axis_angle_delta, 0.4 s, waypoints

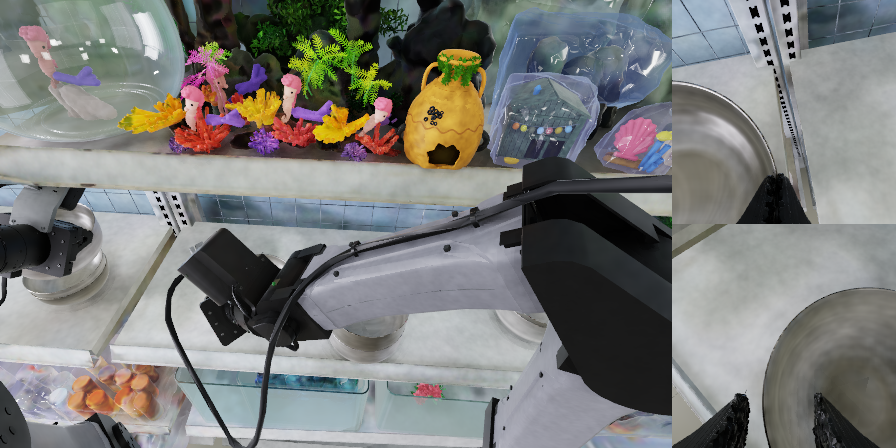R 231 134 100, 56 43 -71, 63 -78 2, 34. L 308 364 169, 78 -11 -62, -24 -96 -13, 4. Camera -83 -4 555, 73 -5 -68, -5 -100 2

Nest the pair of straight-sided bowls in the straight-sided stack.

right position: -0.1 -3.0 5.0; rotation: 0.41 -0.50 -0.76 6.6; gripper: 3.4
left position: -3.3 -6.9 0.0; rotation: 0.12 -0.23 -0.97 11.3; gripper: 0.0
